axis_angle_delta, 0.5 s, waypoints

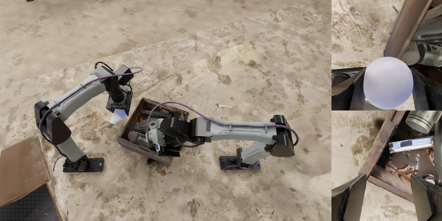R 45 -25 161, -7 61 -79, 99 11 0, 62. L 226 192 164, 4 -2 -100, -13 -99 2, 57. Camera -157 -30 919, 46 0 -89, -1 -100 -1

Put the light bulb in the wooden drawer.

right position: -2.9 -8.4 0.0; rotation: -0.87 -0.47 -0.11 6.3; gripper: 6.2
left position: -3.2 -6.6 1.0; rotation: 0.01 0.07 1.00 16.5; gripper: 4.2
